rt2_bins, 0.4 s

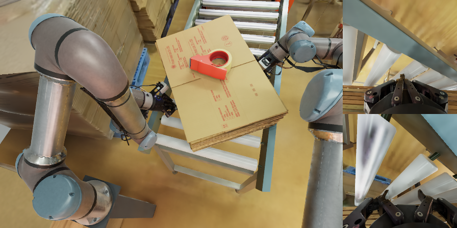R 720 -68 791, -33 56 -76, -85 -52 -2, 87. L 501 223 786, 37 -57 -73, 85 52 2, 0. Camera 70 -5 1616, 41 26 -87, 29 -95 -15

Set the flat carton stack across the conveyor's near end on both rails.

0 128 128 136 128 128 128 1 128 128 136 128 128 128 255
